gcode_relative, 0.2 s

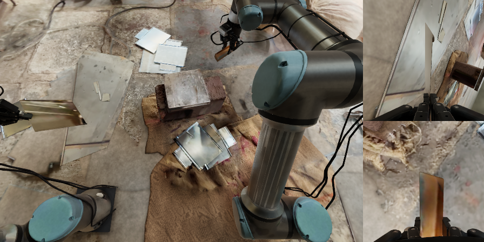R 762 -229 112, 0 0 -100, 78 63 0, 34. L 347 639 162, 4 -82 -57, 41 -51 76, 5. Camera 80 2 776, 38 1 -93, 1 -100 -1

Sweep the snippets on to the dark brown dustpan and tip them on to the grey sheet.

T1 G91 G1 X0.0 Y0.0 Z0.0 A0.0 B0.0 C0.0 S0.0
T2 G91 G1 X-0.1 Y-0.4 Z-0.2 A0.0 B0.0 C0.0 S0.0
